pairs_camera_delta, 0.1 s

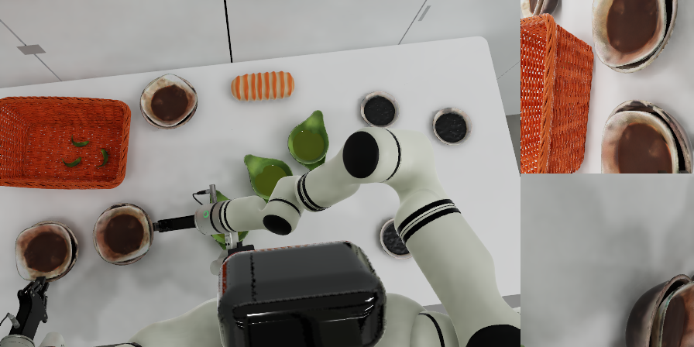R -200 106 953, -74 16 65, -65 4 -76, 11. L -433 220 931, -8 -58 81, 8 81 58, 11. Camera 1032, 0 -21 -98

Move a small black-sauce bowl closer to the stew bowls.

R: position x=+48 y=-38 z=-23 rotation rx=-0.6 ry=+1.4 rz=+3.5 grip=+5 | L: position x=+1 y=+4 z=-31 rotation rx=-1.0 ry=-0.3 rz=+0.1 grip=+12
